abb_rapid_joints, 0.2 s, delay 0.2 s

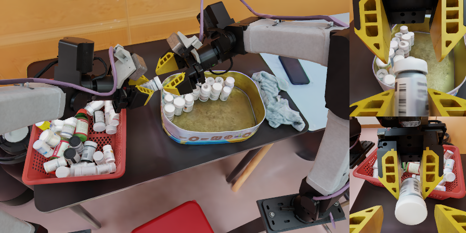R joints 23 113 81 -31 -69 -61, 328 -2 174, -21 92 -33, 98 22 -1, 51. L joints -22 94 48 11 50 28, 321 42 153, 19 -91 -38, -98 -21 1, 28. Camera -59 78 640, 50 -16 -85, -17 -98 8
T_ROB_R: MoveAbsJ [23.2,112.8,80.6,-31.0,-68.5,-60.6], vmax, fine, tool0;
T_ROB_R: g_MoveTo 50.5;
T_ROB_L: MoveAbsJ [-22.0,94.3,48.0,10.5,50.3,28.5], vmax, fine, tool0;
T_ROB_L: g_MoveTo 27.9;

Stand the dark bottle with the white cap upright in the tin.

T_ROB_R: MoveAbsJ [24.8,112.2,76.7,-21.3,-66.1,-53.6], vmax, fine, tool0;
T_ROB_R: g_MoveTo 49.8;
T_ROB_L: g_MoveTo 13.8;
